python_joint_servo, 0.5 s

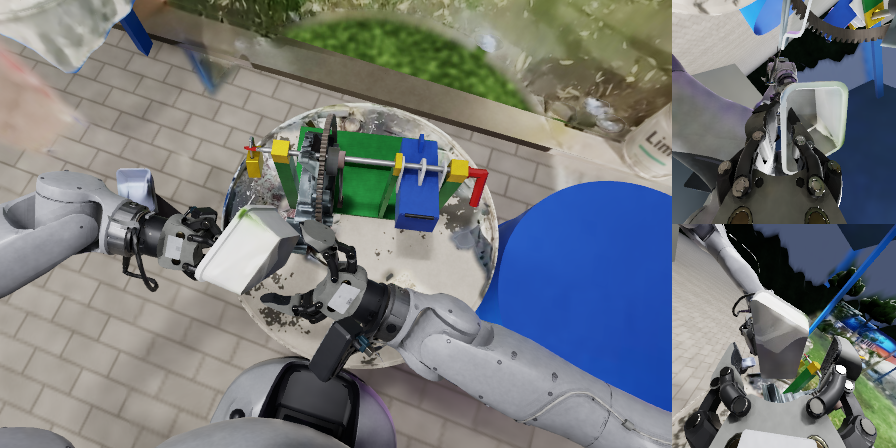R joints -10 -43 -9 -121 -56 9 -25, 301 93 320, 10 96 28, 80 -24 55, 112. L joints 68 -4 -56 -117 -104 33 -48, 299 152 263, 4 -98 -17, 84 -6 54, 9. Camera 233 -4 805, 27 8 -96, 28 -96 0
right.servo_j([-0.181, -0.746, -0.157, -2.116, -0.977, 0.157, -0.444])
right.gripper.move(0.112)
left.servo_j([1.182, -0.066, -0.985, -2.048, -1.822, 0.571, -0.842])
left.gripper.move(0.009)

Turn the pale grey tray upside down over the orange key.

right.servo_j([-0.178, -0.810, -0.145, -2.094, -0.965, 0.173, -0.411])
left.gripper.move(0.000)
